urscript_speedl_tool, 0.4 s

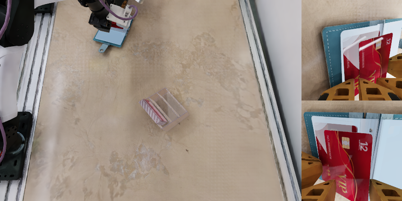R -145 723 672, 12 94 32, -25 34 -91, 34. L -122 730 724, -18 73 -66, -20 -69 -70, 0. Camera 753, 1 90 44, 100 -1 0

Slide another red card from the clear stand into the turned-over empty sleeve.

speedl(in_tool([-0.001, -0.002, 0.000, 0.01, 0.00, -0.02]), a=5) # right
rq_move(163) # right
speedl(in_tool([0.001, 0.002, 0.001, 0.00, 0.00, 0.00]), a=5) # left
rq_move(255) # left
